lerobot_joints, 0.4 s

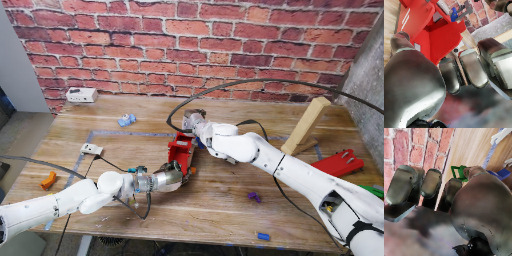R joints 1 -35 -70 -97 -84 16 34, 687 -12 181, 66 -30 -69, -49 -87 -8, 9, tips 4 -152 240, 3 -168 242, 12 -136 156, 36 -137 150, 50 -146 133. L joints 12 59 84 -98 132 10 17, 578 71 70, 96 -13 -25, -14 -99 0, 74, tips -50 130 231, -50 219 227, -16 150 130, 6 152 125, 21 163 111. Camera 35 -25 880, 68 4 -74, 7 -100 0
{"right_j1.pos": 1.2, "right_j2.pos": -35.5, "right_j3.pos": -69.8, "right_j4.pos": -97.1, "right_j5.pos": -83.7, "right_j6.pos": 15.7, "right_j7.pos": 33.7, "right_grip.pos": 9, "right_thumb_x.pos": 4.2, "right_thumb_y.pos": -151.6, "right_thumb_z.pos": 240.4, "right_index_x.pos": 3.4, "right_index_y.pos": -167.7, "right_index_z.pos": 242.2, "right_middle_x.pos": 12.1, "right_middle_y.pos": -136.3, "right_middle_z.pos": 155.8, "right_ring_x.pos": 36.1, "right_ring_y.pos": -137.3, "right_ring_z.pos": 149.7, "right_little_x.pos": 49.9, "right_little_y.pos": -145.9, "right_little_z.pos": 132.7, "left_j1.pos": 11.8, "left_j2.pos": 59.2, "left_j3.pos": 83.6, "left_j4.pos": -97.8, "left_j5.pos": 132.2, "left_j6.pos": 9.9, "left_j7.pos": 17.1, "left_grip.pos": 77, "left_thumb_x.pos": -49.9, "left_thumb_y.pos": 130.3, "left_thumb_z.pos": 231.4, "left_index_x.pos": -50.1, "left_index_y.pos": 219.1, "left_index_z.pos": 227.2, "left_middle_x.pos": -16.0, "left_middle_y.pos": 150.0, "left_middle_z.pos": 130.3, "left_ring_x.pos": 5.8, "left_ring_y.pos": 151.7, "left_ring_z.pos": 124.8, "left_little_x.pos": 20.9, "left_little_y.pos": 163.2, "left_little_z.pos": 111.0}

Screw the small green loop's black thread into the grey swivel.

{"right_j1.pos": 0.4, "right_j2.pos": -35.7, "right_j3.pos": -69.9, "right_j4.pos": -96.6, "right_j5.pos": -83.9, "right_j6.pos": 15.2, "right_j7.pos": 32.6, "right_grip.pos": 0, "right_thumb_x.pos": 4.2, "right_thumb_y.pos": -151.5, "right_thumb_z.pos": 240.5, "right_index_x.pos": 3.4, "right_index_y.pos": -167.7, "right_index_z.pos": 242.2, "right_middle_x.pos": 12.1, "right_middle_y.pos": -136.2, "right_middle_z.pos": 155.9, "right_ring_x.pos": 36.1, "right_ring_y.pos": -137.3, "right_ring_z.pos": 149.7, "right_little_x.pos": 49.9, "right_little_y.pos": -145.9, "right_little_z.pos": 132.7, "left_j1.pos": 11.7, "left_j2.pos": 59.3, "left_j3.pos": 83.7, "left_j4.pos": -97.9, "left_j5.pos": 132.0, "left_j6.pos": 9.6, "left_j7.pos": 17.3, "left_grip.pos": 32, "left_thumb_x.pos": -49.9, "left_thumb_y.pos": 130.2, "left_thumb_z.pos": 231.4, "left_index_x.pos": -50.0, "left_index_y.pos": 219.0, "left_index_z.pos": 227.2, "left_middle_x.pos": -16.0, "left_middle_y.pos": 149.9, "left_middle_z.pos": 130.4, "left_ring_x.pos": 5.8, "left_ring_y.pos": 151.7, "left_ring_z.pos": 124.7, "left_little_x.pos": 20.9, "left_little_y.pos": 163.2, "left_little_z.pos": 111.0}
